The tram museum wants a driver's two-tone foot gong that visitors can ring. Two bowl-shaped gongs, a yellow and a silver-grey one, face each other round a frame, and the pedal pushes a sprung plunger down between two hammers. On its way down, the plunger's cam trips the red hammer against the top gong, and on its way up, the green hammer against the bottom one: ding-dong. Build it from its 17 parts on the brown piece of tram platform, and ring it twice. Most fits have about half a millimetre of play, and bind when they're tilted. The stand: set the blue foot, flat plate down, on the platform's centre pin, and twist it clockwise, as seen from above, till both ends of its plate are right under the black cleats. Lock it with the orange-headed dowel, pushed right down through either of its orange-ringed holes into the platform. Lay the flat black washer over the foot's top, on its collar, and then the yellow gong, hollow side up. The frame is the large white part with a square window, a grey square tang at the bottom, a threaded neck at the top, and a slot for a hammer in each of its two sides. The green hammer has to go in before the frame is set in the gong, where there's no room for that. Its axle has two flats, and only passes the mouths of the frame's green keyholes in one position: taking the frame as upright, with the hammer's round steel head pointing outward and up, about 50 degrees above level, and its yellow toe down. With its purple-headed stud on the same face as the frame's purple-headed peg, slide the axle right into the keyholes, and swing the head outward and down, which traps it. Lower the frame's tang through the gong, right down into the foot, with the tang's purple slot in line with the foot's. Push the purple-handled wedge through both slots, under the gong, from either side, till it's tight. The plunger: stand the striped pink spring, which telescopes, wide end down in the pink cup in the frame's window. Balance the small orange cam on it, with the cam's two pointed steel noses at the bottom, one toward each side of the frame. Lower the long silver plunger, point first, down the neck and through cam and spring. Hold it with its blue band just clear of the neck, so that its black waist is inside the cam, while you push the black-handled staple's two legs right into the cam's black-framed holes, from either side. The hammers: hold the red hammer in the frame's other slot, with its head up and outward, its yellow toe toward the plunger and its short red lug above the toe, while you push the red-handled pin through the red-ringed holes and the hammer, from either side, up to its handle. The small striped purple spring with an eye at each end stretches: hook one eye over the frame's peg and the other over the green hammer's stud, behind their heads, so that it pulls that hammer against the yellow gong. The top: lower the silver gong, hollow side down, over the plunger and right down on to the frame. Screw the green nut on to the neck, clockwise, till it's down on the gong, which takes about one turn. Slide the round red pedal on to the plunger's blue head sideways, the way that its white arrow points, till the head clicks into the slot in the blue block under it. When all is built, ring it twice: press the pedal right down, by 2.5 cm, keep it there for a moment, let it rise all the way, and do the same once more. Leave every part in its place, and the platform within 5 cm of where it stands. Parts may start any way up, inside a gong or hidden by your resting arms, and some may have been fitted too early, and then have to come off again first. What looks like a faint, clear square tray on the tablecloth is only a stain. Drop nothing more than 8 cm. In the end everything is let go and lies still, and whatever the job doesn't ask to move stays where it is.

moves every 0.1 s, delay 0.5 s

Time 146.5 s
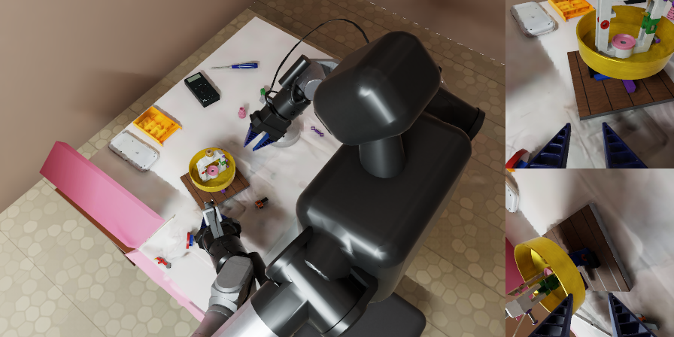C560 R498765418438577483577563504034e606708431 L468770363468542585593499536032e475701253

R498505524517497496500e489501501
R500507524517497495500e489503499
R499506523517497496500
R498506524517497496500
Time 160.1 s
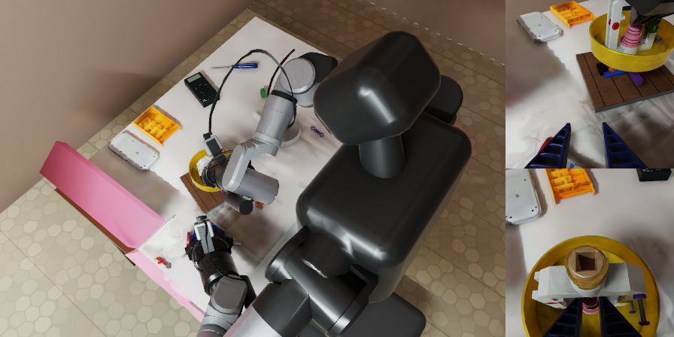C560 R472763401459566562584500555017e531680405 L466769358470540587595500532032e477695247

R499502500
R499503500
R500505499
R500503499
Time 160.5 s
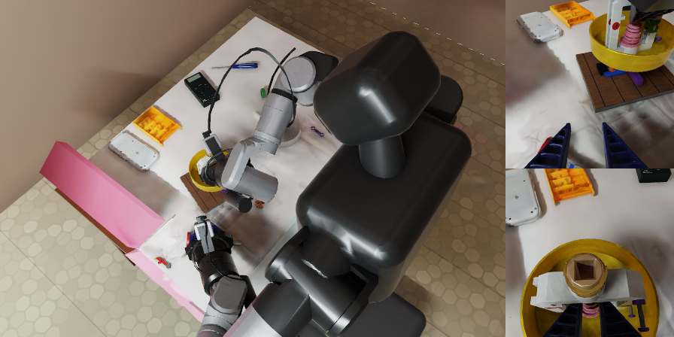C560 R471763402458566562583500555017e531680405 L466769358470540587595500532032e477695247

hold
hold
hold
R501501500500500499514
R501501500500500499505
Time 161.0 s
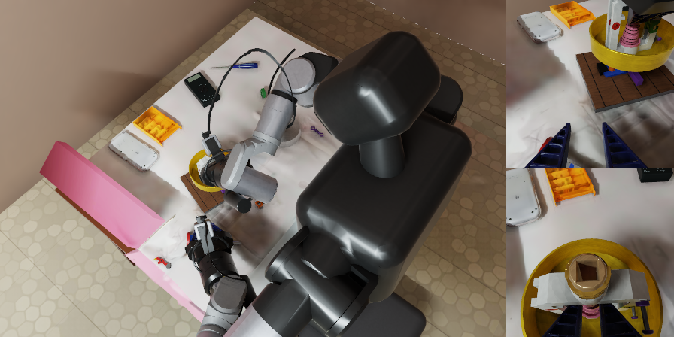C560 R471764402458566562583501555017e531680405 L466769358470540587595500532032e477695247

hold
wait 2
R507497491499502500500
R515493482497503500500
R518491483493508501500
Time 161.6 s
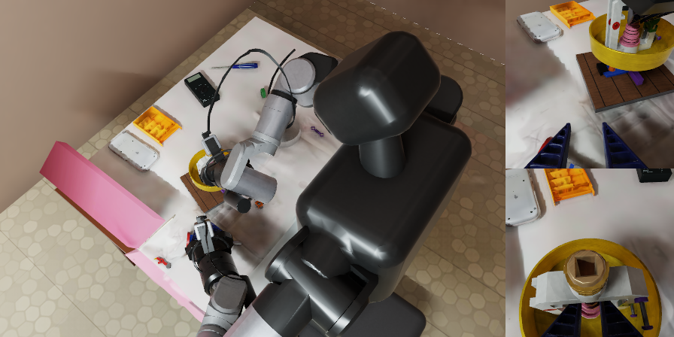C560 R471764402459566562583500555018e531680405 L466769358470540587595500532032e477695247

R517492489490513502500
R517493494490515502509
R518495494489515502509
R517495494489515502506 L508495489
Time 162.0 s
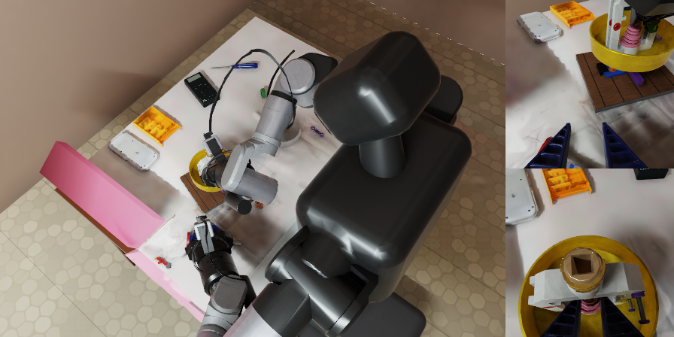C560 R474763399461568562585501553020e531680405 L466769358470540587595500532032e477695247

R518496494489515502500e503488510 L516490478
R516498495490513502500e502485508 L527494486501504499500
R511497498493510502500 L534499499502507500500
R511499497493509501500 L535502502502507500500
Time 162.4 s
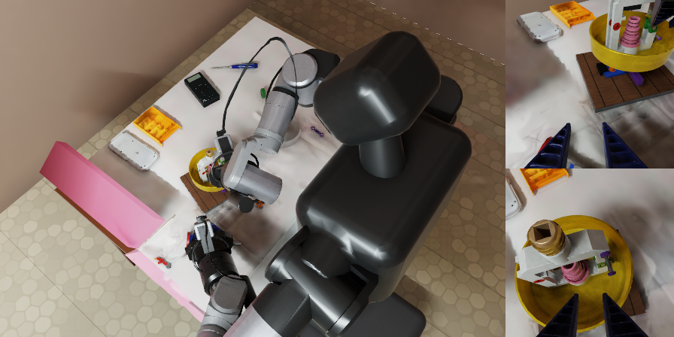C560 R481760395471576559594511533028e532679407 L466769358470540587595500532032e477694246

R512501495493510501500 L535503503502506499500
R513503496493511501500e504494508 L536504504501507499500
R512504496493510501500e504491508 L535503505501507500500
R510504499494509502500 L534503505502507500500
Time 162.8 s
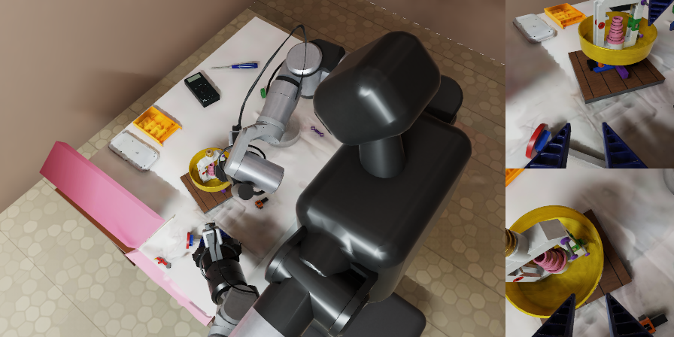C560 R488759393480583552598517511030e534676411 L475766353475539589596500527032e479693243

R511506498493510502500 L536503505502507500500
R511507496492510501500 L534505503501506500500
R511509495491511501500 L519503502501504500500
R513512495489514502500 L505502500
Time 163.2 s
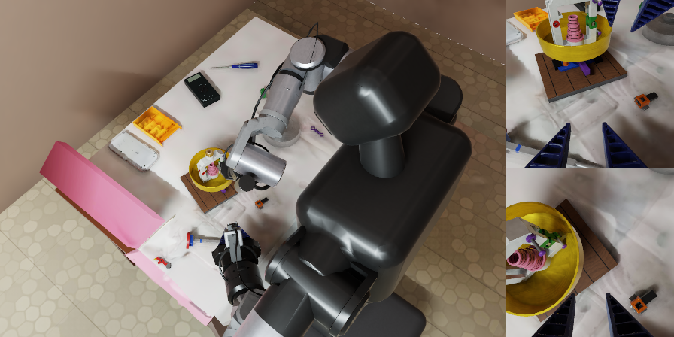C560 R493761391486588545598519494030e536676415 L489767354483536592598500518032e482697243

R514514495488515502500 Le504501498
R513514495489515502500 Le504501497
R512514495489515502500
R512514495489515502500
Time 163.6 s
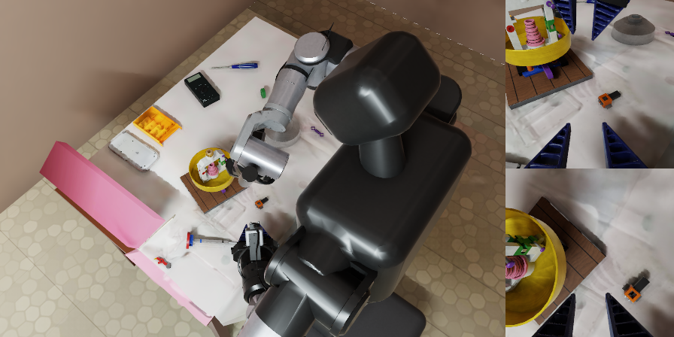C560 R498764390491592537595519476030e540678420 L502768356491534594600500509032e485701243

R512514496489515502500
R512514495489514502500
R507508497493508501500
R506507497494508501500
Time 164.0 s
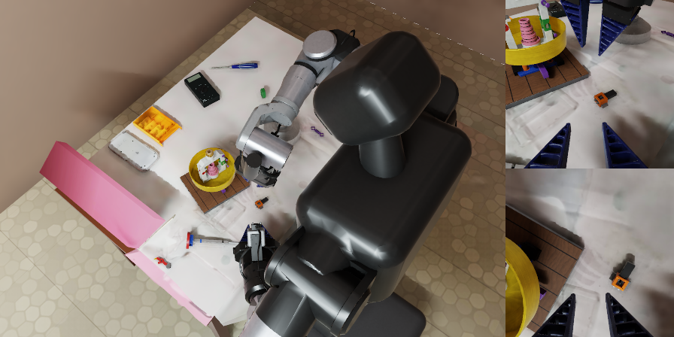C560 R503770388494597523586516452030e547683426 L502768356492534594600500509032e486702243

R505508497493510501500
R508509498493509501500
R504504499496505501500
R504503499497504500500
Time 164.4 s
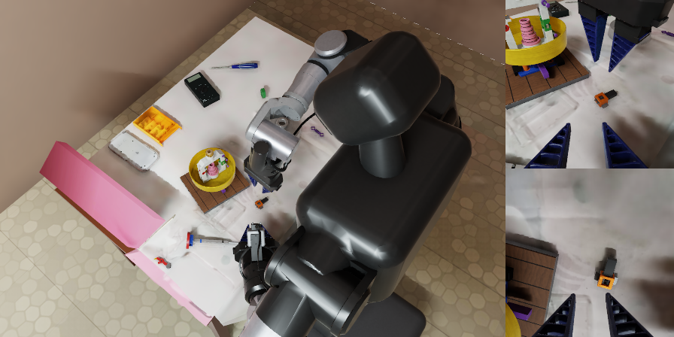C560 R507776386495599509574510433030e555688431 L502768356492534594600500509032e486702242

R502503498496505501500
R504504498496505501500
R504504498497505501500
R503504498497505501500
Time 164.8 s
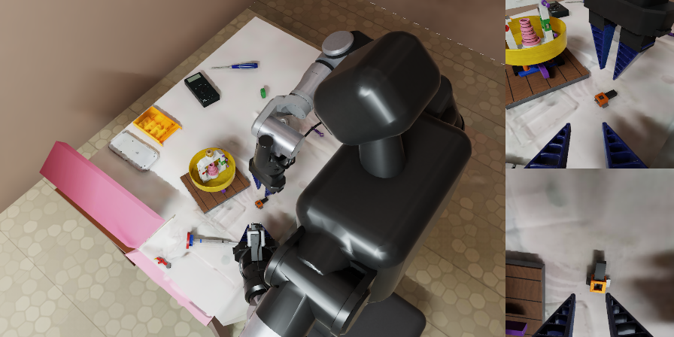C560 R510779386495600503567506426030e560690433 L502768356492534594600500509032e486702242

R503504498496504501500
R502502499498503500500
hold
Re503504500
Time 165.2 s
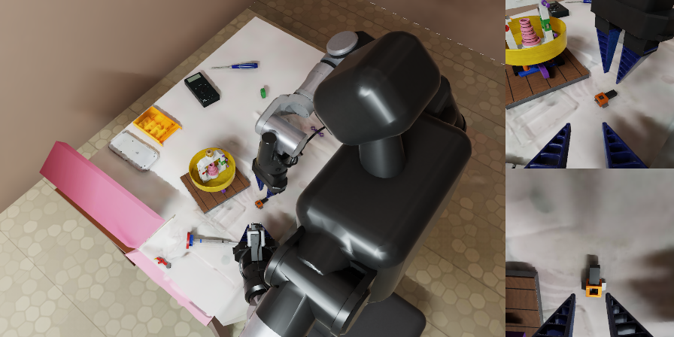C560 R511781385494600498561503421030e563692434 L502768356492534594600500509032e486702242

Re503504500
hold
hold
hold
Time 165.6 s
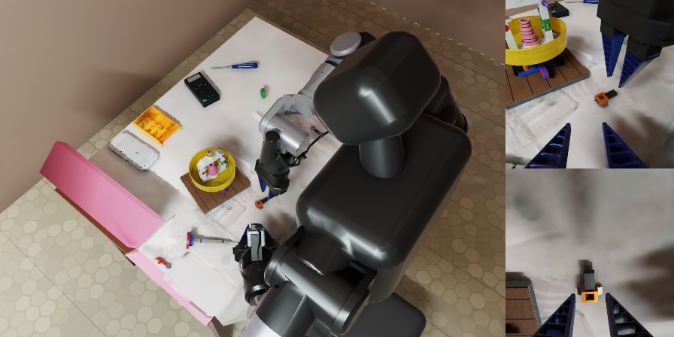C560 R512782385493600495557500418030e566693435 L502768356492534594600500509032e486702242

R499508500
R499517500
R501519500
R501517500499500500500
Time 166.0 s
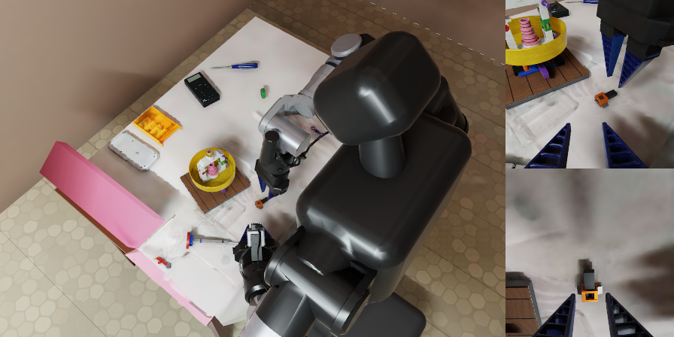C560 R512782385493600496557500418030e566695434 L502768356492534594600500509032e486702242

R500512499
R501509500
R501505499
R501502500
R501501500500500500470
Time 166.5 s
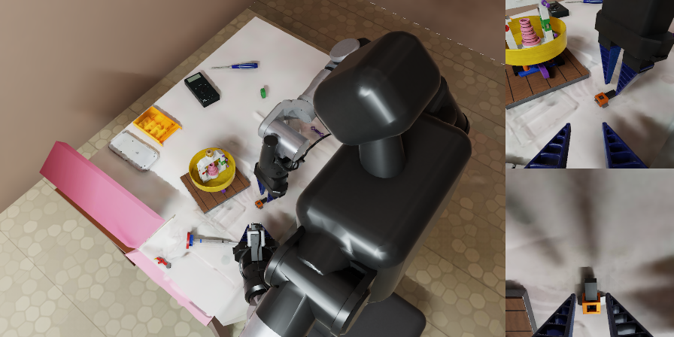C560 R511788385492600495558501418030e566697433 L502768356492534594600500509032e486702242

R500501500500500500470
R501500499500500500484
R501500499500500500490
R501501500500500500490
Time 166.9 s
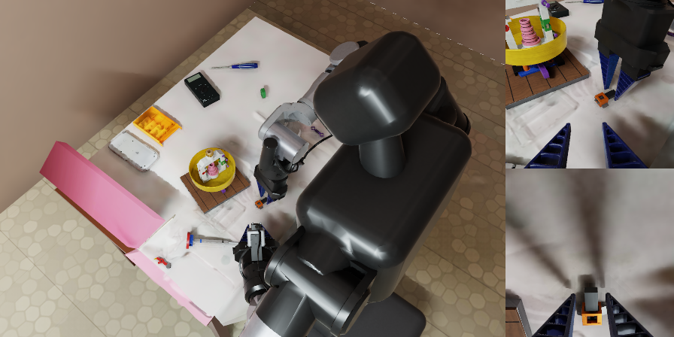C560 R511790385492600495558500418030e566698433 L502768356492534594600500509032e486702242

R501501500500500499490
R501490500 L505503514
R500479500 L510505527
R497482501e503496503 L508501522
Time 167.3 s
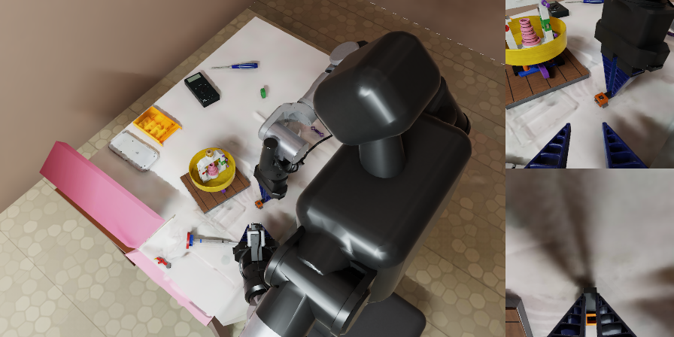C560 R511790385492600495558501418011e566698433 L502768356492534594600500509032e486702243

R497490501500493501490e502499502 L507502520
R500494500500489500490 L508505523
R498493501500491501490 L508502523
R497493502500488501490 L504501511
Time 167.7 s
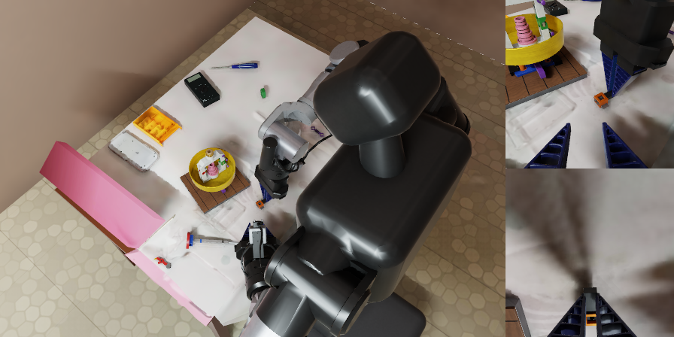C560 R512786384494600495557499418011e566697433 L504770361491534594600500509032e487706245

R497493501500484500490 L501500502
R495494502500484500490
R496495502500484500490
R496495501500483501490
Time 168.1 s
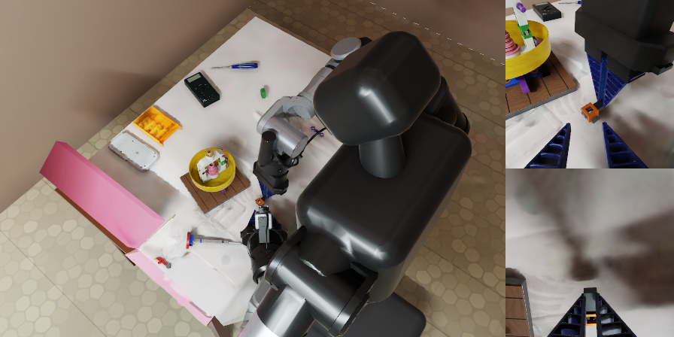C560 R511783384494600494569500428011e566695434 L507771370492534594600500509032e489713250

R496495501500483501490
R496495502501483500490
R496494501501483500490e495500497
R496494502500484500490e496501497
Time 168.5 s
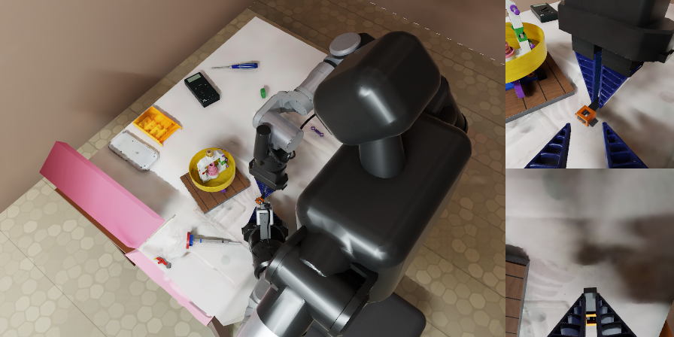C560 R510781385495600492583500445011e564692434 L507771371492534594600500509032e489714252

R496495500499484500490
R497497502501491500490
R497496501501491500490
R497495501500486500490
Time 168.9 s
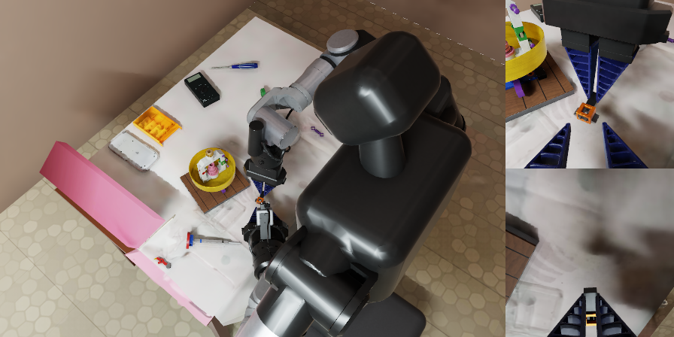C560 R509778385497600492595501470011e561690434 L507771371492534594600500509032e489714252

R497497502500491500490
R498497502501491500490
R498495501501485500490
R497496501500490500490
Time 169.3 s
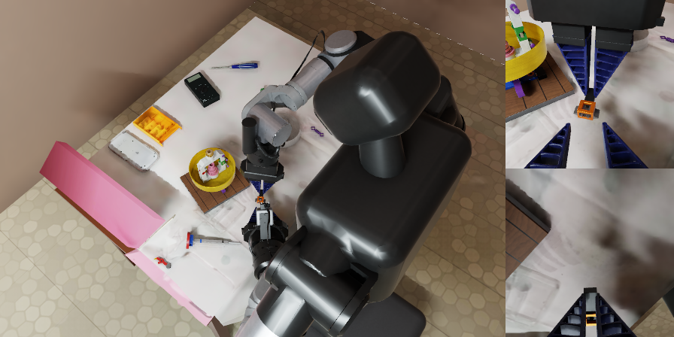C560 R508777385499600491599500488011e560690433 L507771370492534594600500509032e489714252

R499499502
hold
hold
hold
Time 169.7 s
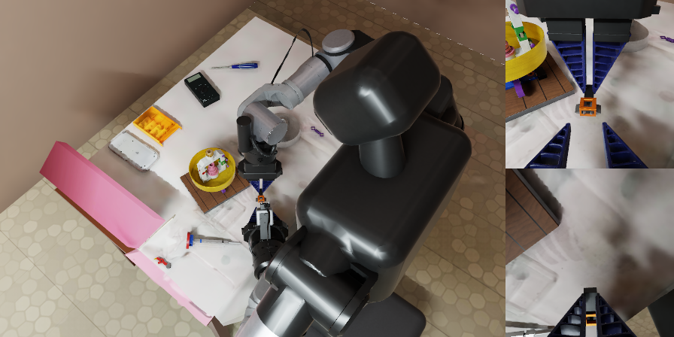C560 R507775385500600491600501507011e558689433 L507771370492534594600500509032e489714252

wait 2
L500502505
L500504509500499500500
L499505510
L499505509
L499503506
L500502505499499501500
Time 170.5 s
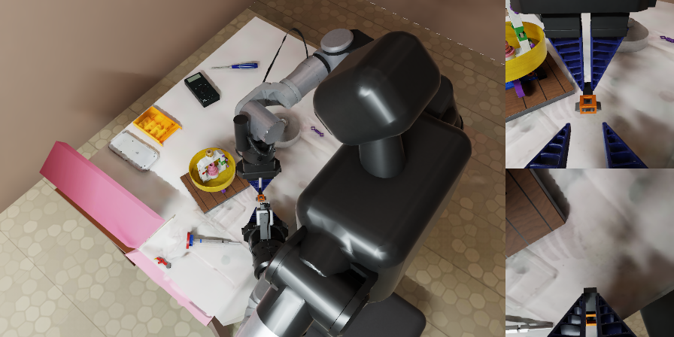C560 R507775385500600491600500509011e557688432 L507771371492534594600500509032e489715252

L500503505
L500502506
L499503503
L500503504
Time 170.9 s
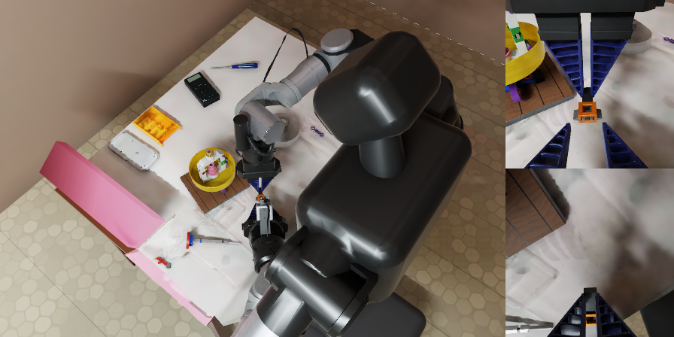C560 R507775385501600491600500509011e557688432 L507772375491534594600500510032e489717255

L500503505
L500502503
hold
L500501500500499500468
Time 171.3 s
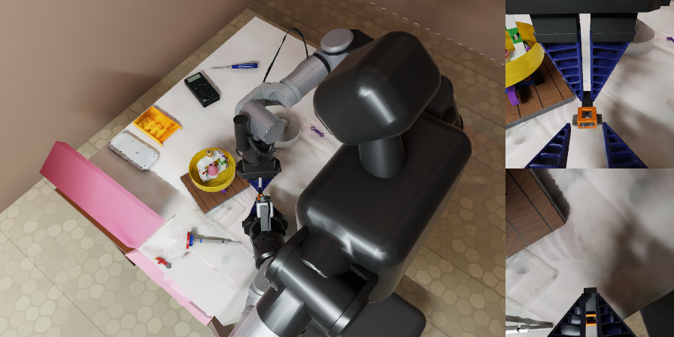C560 R507775385501600491600500509011e557688432 L507773377490534593599501511032e489719257

L500501500500499500468
L500502500500500500482
L500502500500500500482
L500501500500500500482
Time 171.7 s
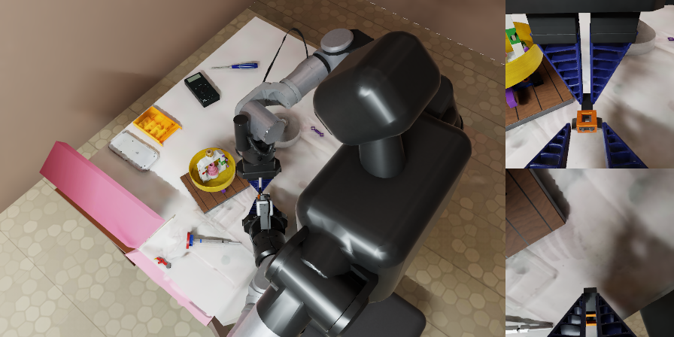C560 R507775385501600491600500509011e557688432 L507774378490534593599501511032e489719258

hold
hold
hold
hold
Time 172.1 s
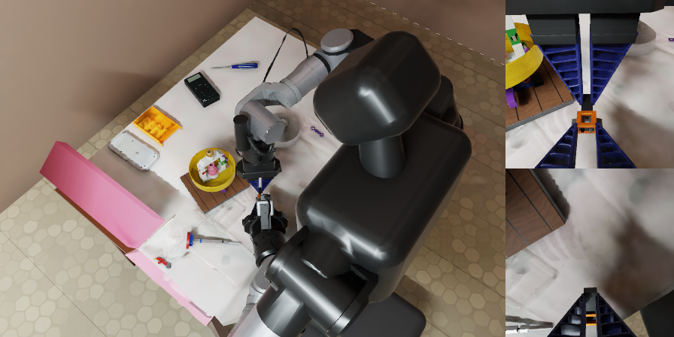C560 R507775385501600491600500509011e557688432 L507774378489534594599501511019e489720258

R499500502
R499500504
R499500504
R499500505
R498500506
R498500505
R499500504
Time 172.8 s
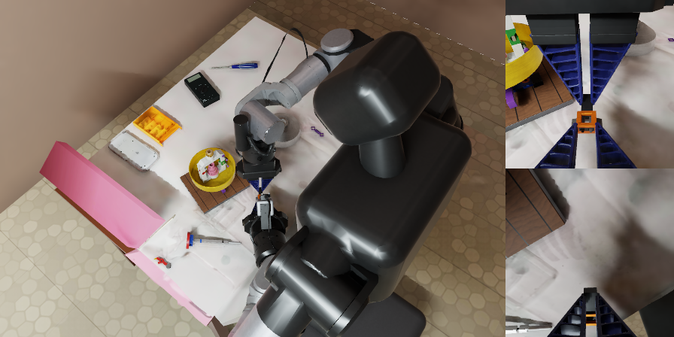C560 R507775386501600491600500510011e557688432 L507774378489534594599501511019e489720258

R499500506
R499500505
R499500505
R499500506
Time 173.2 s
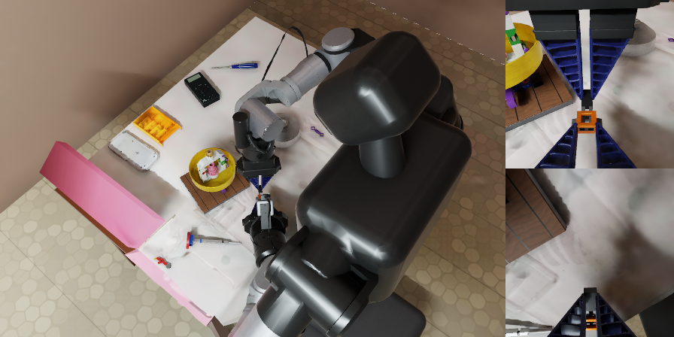C560 R507775388501600491600500510011e558687433 L507774378489534594599501511019e489720258

R499500505
R499500505
R499500505
R499500505
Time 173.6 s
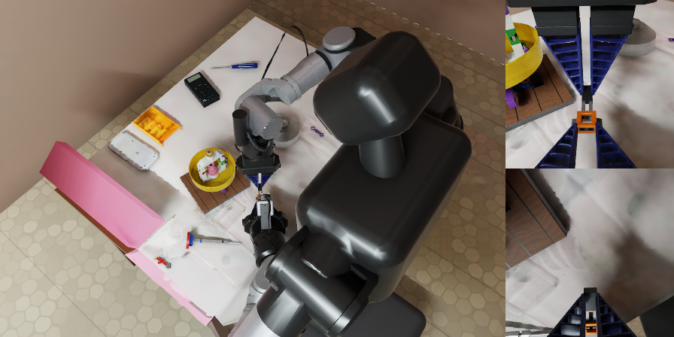C560 R507775389501600491600500510011e558687433 L507774378489534594599501511019e489720258

R499501502
hold
hold
hold
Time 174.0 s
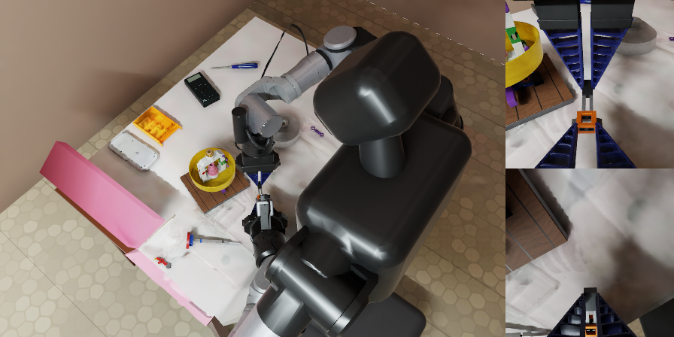C560 R506775391500600491600500510011e559687434 L507774378489534593599501511019e489720258

hold
hold
hold
hold
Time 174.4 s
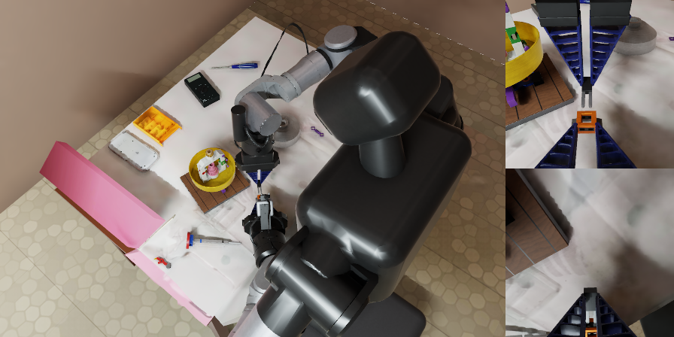C560 R506775392501600491600500509011e559685434 L507774378489534593599501511019e489720258

R500480500
R500460500
R497450501
R499451501
R499471501
R498491501e500501500
Re501505500
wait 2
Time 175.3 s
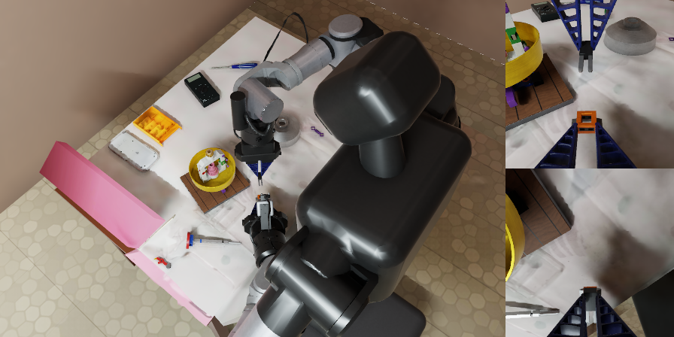C560 R507757391501600490600500509011e559680436 L507774378489534593599501511019e489720258

hold
Re500500500
R502500501501498500490e501500500
R502502503501495501490e502500501
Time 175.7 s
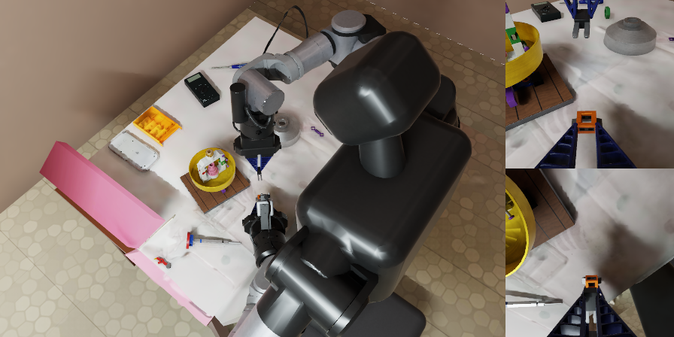C560 R506755392500600491600500509011e559678436 L507774378489534593599501511019e489720258

R503503504501493501490e503500502
R504504506501492501490e504500502
R506505507502489501490e504500502
R507507508502488501490e505500503
R507507508502486501490e506501503
R508508510502484502490e507501503
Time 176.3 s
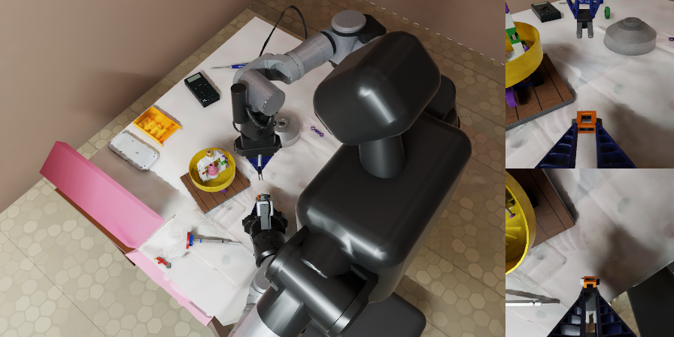C560 R506755393500600492599501515011e560678437 L507774378489534593599501511019e489720258

R509508510503483502490e507500504
R510508511503482501490e507501503
R510508510502480501490e507501503
R511509512503479501490e508500504
